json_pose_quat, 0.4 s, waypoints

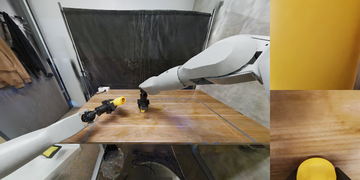R 694 -6 19, 0 0 -100, 3 100 0, 40. L 658 223 121, 81 -59 -8, -36 -39 -85, 47. Base. Camera 149 60 483, 90 1 -44, 1 -100 0
{"right": {"position": [0.694, -0.006, 0.019], "rotation": [0.001, -0.016, -1.000, -0.001], "gripper": 0.040}, "left": {"position": [0.658, 0.223, 0.121], "rotation": [0.130, -0.499, 0.537, -0.668], "gripper": 0.047}, "base": [0.000, 0.000, 0.000]}

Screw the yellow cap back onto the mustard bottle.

{"right": {"position": [0.695, -0.007, 0.030], "rotation": [0.000, -0.017, -1.000, 0.001], "gripper": 0.000}, "left": {"position": [0.656, 0.221, 0.123], "rotation": [-0.014, -0.595, 0.443, -0.670], "gripper": 0.004}}
